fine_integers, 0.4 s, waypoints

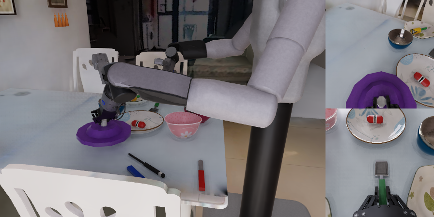R 459 -181 39, 14 66 -74, 98 -21 0, 16. L 559 220 97, 46 -58 -68, -78 -62 0, 20. Camera 218 936 431, 18 -92 -36, -98 -19 0
45939,-18132,3856,-20013,-16189,-7715,1576,55918,21991,9715,23372,-11314,10232,2011

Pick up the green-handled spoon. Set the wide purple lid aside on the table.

45927,-18128,3855,-19991,-16196,-7730,0,57453,25182,5878,23338,-11434,10177,0
